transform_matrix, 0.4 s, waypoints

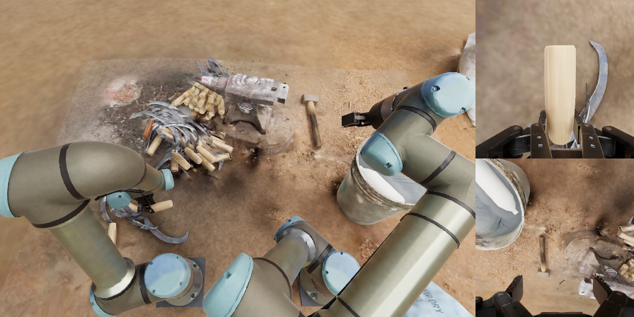R 374 -312 626, 50 -1 -87, 0 100 -1, 87. L 310 435 113, -20 -19 -96, -97 -5 22, 35. Camera -87 48 1197, 52 0 -86, -1 -100 0
right matrix: -0.865 0.004 0.502 0.374 0.000 1.000 -0.008 -0.312 -0.502 -0.007 -0.865 0.626; gripper: 0.087
left matrix: 0.093 -0.974 -0.205 0.310 -0.980 -0.054 -0.189 0.435 0.173 0.218 -0.960 0.113; gripper: 0.035

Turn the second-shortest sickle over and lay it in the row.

right matrix: -0.865 0.004 0.502 0.374 0.000 1.000 -0.009 -0.312 -0.502 -0.008 -0.865 0.626
left matrix: 0.492 -0.864 -0.104 0.311 -0.853 -0.455 -0.254 0.435 0.172 0.214 -0.961 0.279; gripper: 0.000
